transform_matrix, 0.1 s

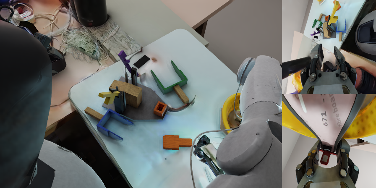R 667 -295 147, 46 -18 -87, 7 98 -17, 50. L 354 252 290, 38 -66 -64, -90 -10 -43, 34. Camera 16 -229 986, 46 28 -84, 52 -85 0
right matrix: -0.887 0.069 0.456 0.667 -0.019 0.983 -0.185 -0.295 -0.461 -0.173 -0.871 0.147; gripper: 0.050
left matrix: -0.223 -0.897 0.382 0.354 -0.740 -0.099 -0.665 0.252 0.634 -0.430 -0.642 0.290; gripper: 0.034

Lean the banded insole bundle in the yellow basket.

right matrix: -0.888 0.068 0.455 0.667 -0.019 0.983 -0.184 -0.295 -0.460 -0.172 -0.871 0.147; gripper: 0.012
left matrix: -0.223 -0.897 0.382 0.354 -0.741 -0.099 -0.665 0.252 0.634 -0.431 -0.642 0.290
